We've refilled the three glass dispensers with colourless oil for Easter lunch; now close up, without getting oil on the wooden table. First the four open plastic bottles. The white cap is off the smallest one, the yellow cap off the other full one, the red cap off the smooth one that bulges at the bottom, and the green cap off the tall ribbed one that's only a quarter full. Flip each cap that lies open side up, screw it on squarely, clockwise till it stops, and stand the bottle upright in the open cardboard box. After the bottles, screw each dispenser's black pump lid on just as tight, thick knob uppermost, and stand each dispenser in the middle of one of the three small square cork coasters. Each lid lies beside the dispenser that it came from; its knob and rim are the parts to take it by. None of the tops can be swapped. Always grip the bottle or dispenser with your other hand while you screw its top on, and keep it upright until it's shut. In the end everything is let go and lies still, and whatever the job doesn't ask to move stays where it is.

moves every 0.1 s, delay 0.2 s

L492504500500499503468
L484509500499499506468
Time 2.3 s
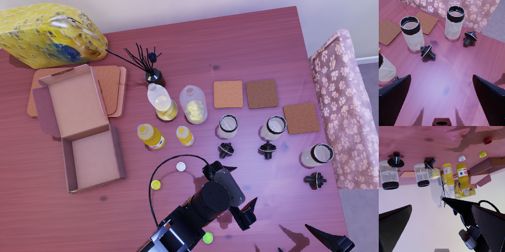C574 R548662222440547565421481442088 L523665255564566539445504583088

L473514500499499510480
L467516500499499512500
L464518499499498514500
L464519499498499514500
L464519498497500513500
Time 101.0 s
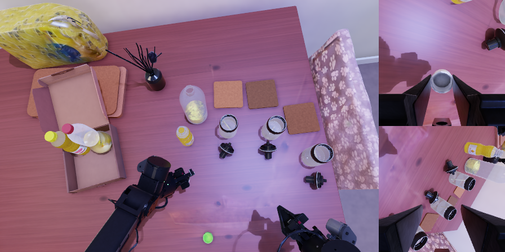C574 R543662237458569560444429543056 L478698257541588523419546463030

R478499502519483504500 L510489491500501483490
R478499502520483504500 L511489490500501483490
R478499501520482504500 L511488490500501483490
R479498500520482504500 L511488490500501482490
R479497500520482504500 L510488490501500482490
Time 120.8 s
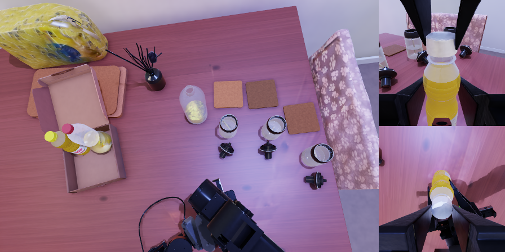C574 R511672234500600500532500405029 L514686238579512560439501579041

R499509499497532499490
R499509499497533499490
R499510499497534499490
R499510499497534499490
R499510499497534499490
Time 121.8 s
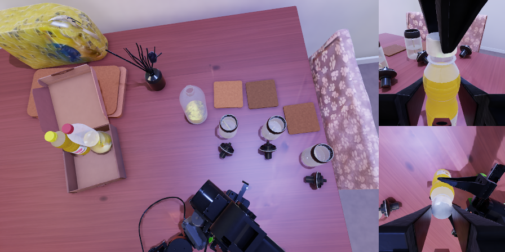C574 R511672234499600501445500416029 L514686238579512560439501579041

R499510500497534498490
R499509500497533498490
R499509500498533499490
R499509500498533499490
R499509500498534499490
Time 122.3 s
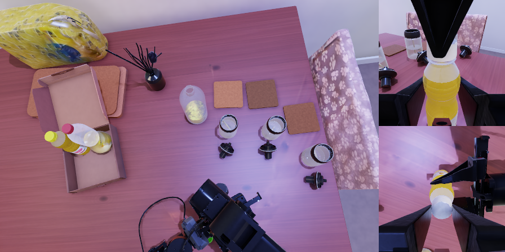C574 R511673235499600500411499455029 L514686238579512560439501579041

R500509500498534499490
R500511500498534499490
R500511500497534498490
R500511500497534498490
R500510500497534498490
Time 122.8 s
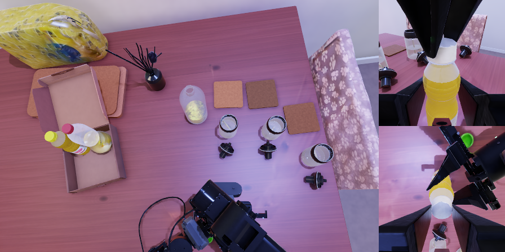C574 R510674235498600501400498504029 L514686238579512560439501579041

R500511500497534498490
R500512500497534498490
R500513500497535498490
R500512500497535498490
R500500500500500500490
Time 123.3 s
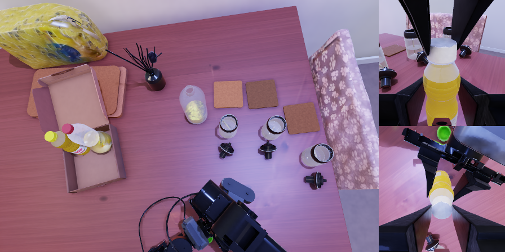C574 R510674235498600501415498552029 L514686238579512560440501580041

R500500500500500500490
hold
R500502500499503500490
hold
hold
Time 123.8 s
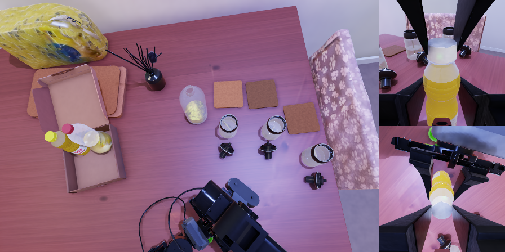C574 R511674235498600501423498563029 L515686238579512560440500580041

R500502500499509499490
R500502500499517500490
R500502500499522500490
R500502500499523500490
R500502500499524500490
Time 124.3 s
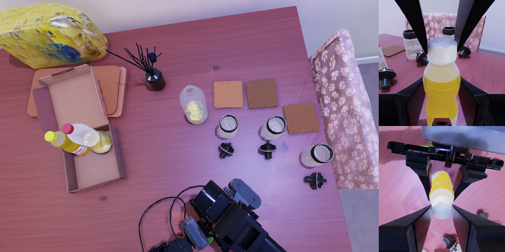C574 R511674235497600500431498572029 L515686238579512560440500580041

R500500500500500500490 L498500502
R500500500500500500490 L498501502
hold
R501501498
R501500498
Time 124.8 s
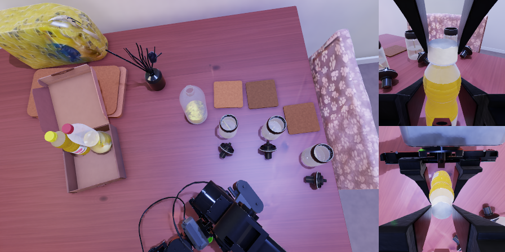C574 R510674235496600501441497581029 L514685238579512561439500579041

R502500499499501499528
R501501499499501499528
R501499499500500499523
R502497501500500499505 L501504498
R502493501 L501504498
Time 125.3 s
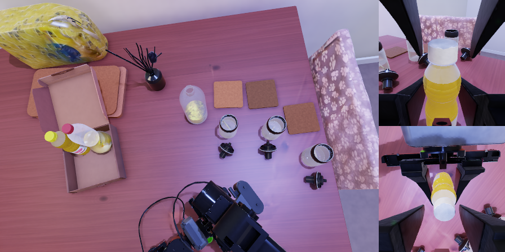C574 R510674234496600500442498582053 L514685239578510561438501579041

R502490501 L501503498
R512490508500503499500 L500499499501501500490
R522491514500507499500 L500494499502501499490
R521494514500507499500 L496488500503500497490
R513495509501504499500 L492485502504498497490
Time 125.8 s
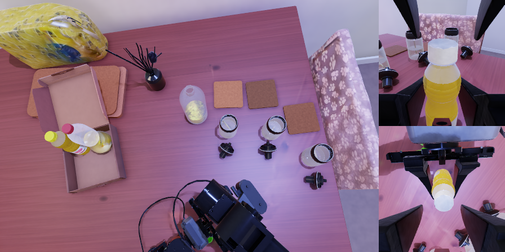C574 R513670236496600500445498583055 L514685239578511561439501579041

R508498506501503499500 L480484506504495498490
R508498507 L470484510503492499490
R509498507501502499500 L469487510501491499490
R508499506501502499500 L469490510500491500490
R507499505 L467492510500491501490
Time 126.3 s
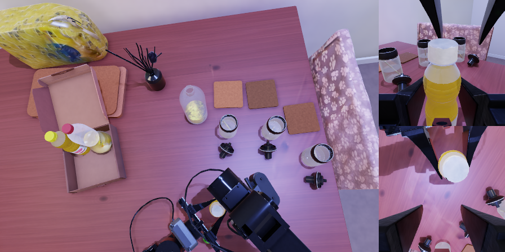C574 R518669240497600500451499587055 L506678241575506566434500575041

R508499506501502499500 L464491511500491501490
R506499505 L475494508500494501490
R506500505 L475494508500494501490
R507500505501501499500 L471494508499493501490
R508500506501502499500 L465491510500491500490
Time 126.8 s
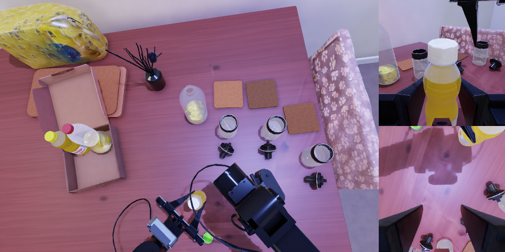C574 R520669242497600500454499589055 L491674246564505576424500565041

R506500505 L475495507500494500490
R505500505 L476495507499495501490
R506500506501501499500 L472493508499494501490
R507500507501502499500 L465491511500492501490
R506499506 L476496507500495501490
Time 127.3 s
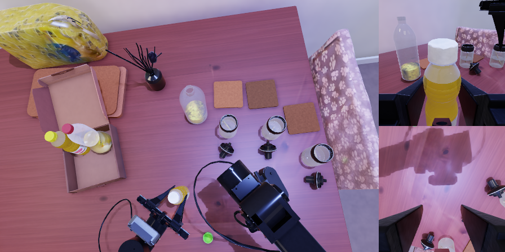C574 R522669244497600500457499590055 L477670250555505583416500555041

R505499506501501499500 L477496506499495501490
R506500506 L472494508499494500490
R507501507501502499500 L465491511500492500490
R506501505 L477493508500495500490
R505501505 L478492508501496501490
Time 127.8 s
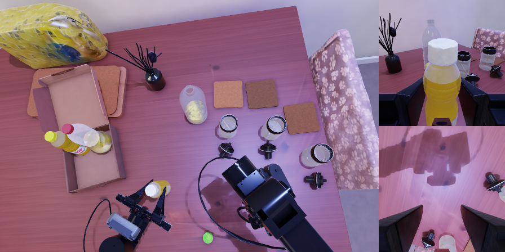C574 R524668246496600500460498591055 L461667254543506590410500543041

R506500506501501499500 L472490510501495501490
R507500507 L465488512501492500490
R505500506 L477491508501495500490
R504499505501500499500 L478493508500496500490
R504500506500501499500 L472491510501495501490
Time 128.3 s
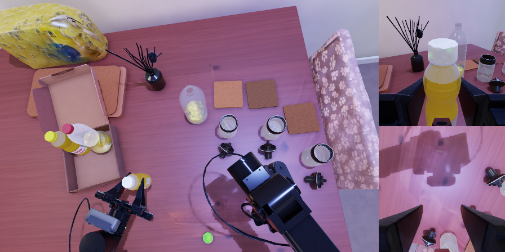C574 R526669247496600500462498593055 L447664259532506595405500532041

R506501506 L465490513501492501490
R505501504 L477492509501495501490
R504500503500500498500 L478493508501495500490
R504500504 L472493510501494500490
R505501505500501499500 L464492512501491500490
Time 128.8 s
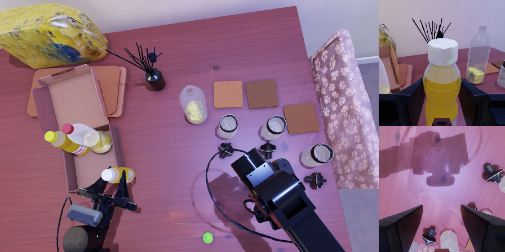C574 R527668249496600501464498593055 L433661263522506597402500522041

R505501505 L475492509501494501490
R504500504 L476495508501494501490
R504500504500500499500 L471498510501493501490
R504501504 L464499511501490501490
R505501504500500499500 L470508509502492501490
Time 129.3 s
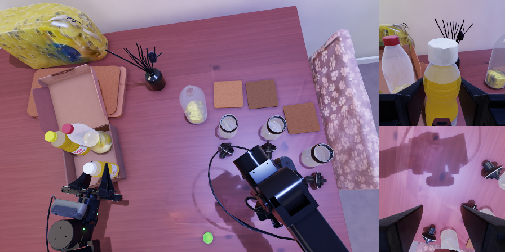C574 R529668251496600501466498594055 L419661267510507599400500510041

R505500504 L476520507503493501490
R504500504500500499500 L486517504502496501490
R503500503 L494516501502498501490
R502500502 L499517501503500501490
R503500502 L500524500
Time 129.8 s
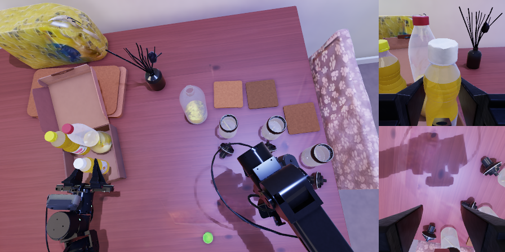C574 R530667252496600501468498595055 L408669270498507600400500498041

R503501502500500499500 L500516500
R503501502 L500509500503500501490
R502501502 L500508500
R502501502 L500508500
R502501502 L500506500
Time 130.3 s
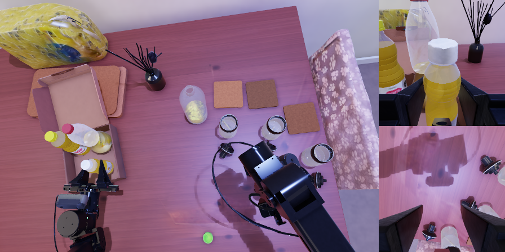C574 R531667252496600501469498595055 L408679270498507600400500498041

R502501501 L500505500
R502500501 L500506500
L500505500
R502500501 L501504499
L501504499
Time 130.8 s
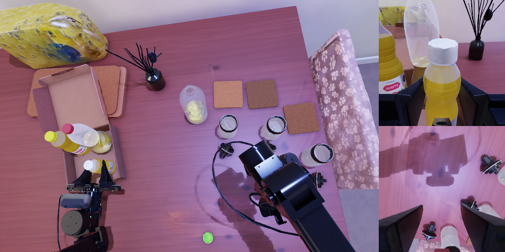C574 R531667253496600501468498595055 L408683270498506600400500498041

L501503499
hold
hold
hold
L500500500500500500519
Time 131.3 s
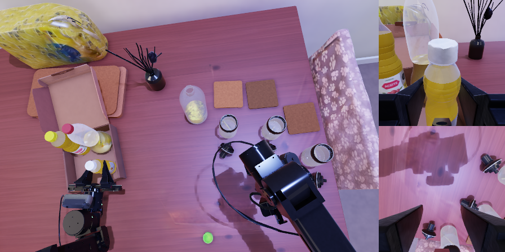C574 R531667253497600501468498595055 L408684270498506600400500498041

L500500500500500500519
L500500500500500500517
L500505500
L500505499
L500505500
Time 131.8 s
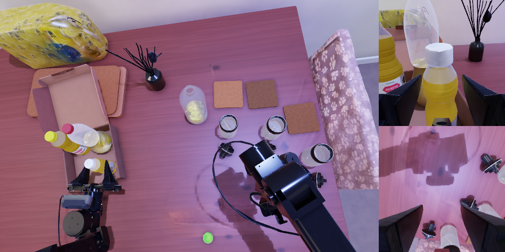C574 R531667253497600501468498595055 L408683270498504600400499498058

L500503500
hold
hold
L500500495
L500499490
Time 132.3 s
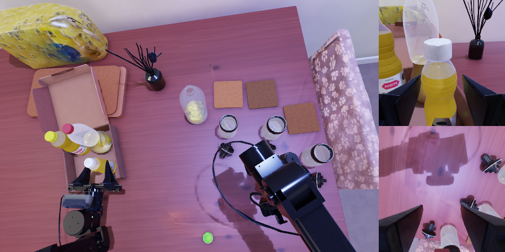C574 R531667253497600501468498595055 L408684270498506600400500498058

L500497479
L501495471
L505492468498503502500
L509489468495505503500
L521496472489507503500
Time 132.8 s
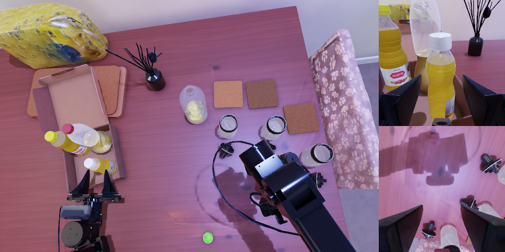C574 R531667253497600501468498595055 L408683261498506600400500498058

L530507475484507503500
L524512482485506502500
L524519486485504501500
L529518488487504502500
L531514488488505503500
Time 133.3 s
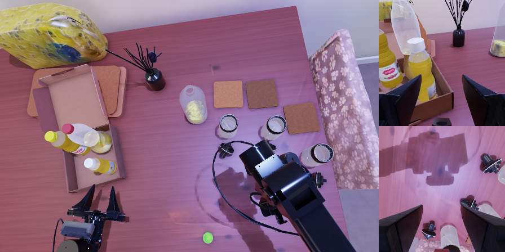C574 R531667253497600501468498595055 L419681250507522597400496508058

L530516488488504503500
L531516488489504503500
L531515489490503503500
L531512489490502502500
L530510488491502502500
